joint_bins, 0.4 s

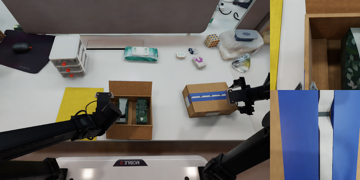R joints -40 109 79 -54 -25 -136, 333 -488 48, 31 26 -91, 94 8 34, 88. L joints -53 80 40 -19 -33 -41, 264 116 63, 66 -1 -75, -2 -100 -1, 4. Camera 0 -4 704, 50 -1 -86, -1 -100 1

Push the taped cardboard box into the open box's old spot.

147 107 101 142 129 149 255 128 128 128 128 128 128 0
